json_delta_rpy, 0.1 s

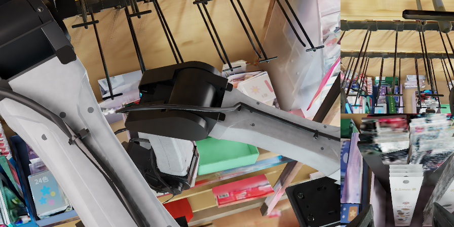R 293 91 251, 72 1 -69, 1 -100 0, 57. L 279 242 825, 84 2 -54, 2 -100 1, 98. Camera -146 162 1227, 46 -13 -88, -27 -96 0

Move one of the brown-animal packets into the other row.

{"right": {"position": {"x": -0.2, "y": 0.6, "z": 0.1}, "grip": 0.59}}
